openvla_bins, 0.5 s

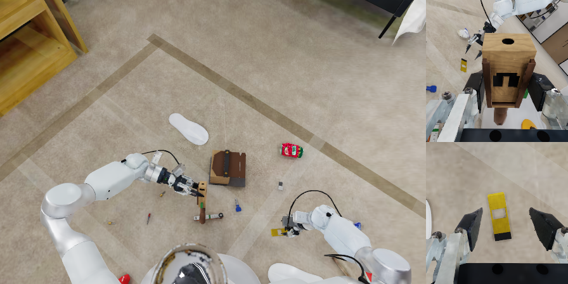R 336 413 1394, -37 37 85, 9 -90 43, 57. L -42 209 1186, 92 39 5, -12 39 -91, 44. Camera 1531, 2 -43 -90

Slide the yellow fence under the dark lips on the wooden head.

160 141 146 130 141 98 155 128 128 128 128 128 128 0
